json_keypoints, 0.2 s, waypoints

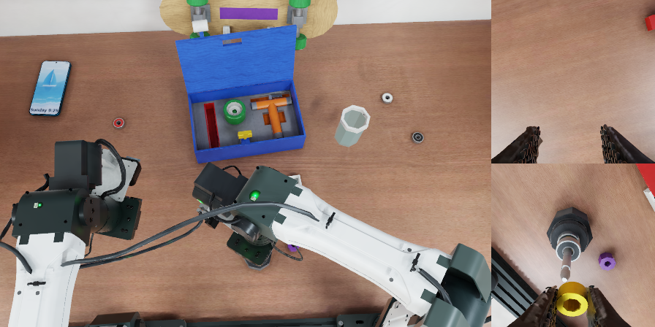R 166 1 154, -1 0 -100, 84 -54 -1, 18. L 218 243 171, 24 -6 -97, -24 -97 0, 42. Camera 23 20 891, 37 0 -93, -3 -100 -1
{"right": {"points": [166.5, 1.1, 274.1, 149.8, 11.4, 154.2, 181.6, -9.1, 154.0]}, "left": {"points": [188.6, 250.2, 287.3, 210.3, 212.8, 171.2, 225.3, 272.6, 171.1]}}

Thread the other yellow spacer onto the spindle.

{"right": {"points": [164.2, 1.5, 277.2, 156.0, 7.5, 157.3, 173.0, -3.1, 157.2]}, "left": {"points": [188.6, 250.0, 287.5, 210.3, 212.8, 171.3, 225.3, 272.6, 171.3]}}
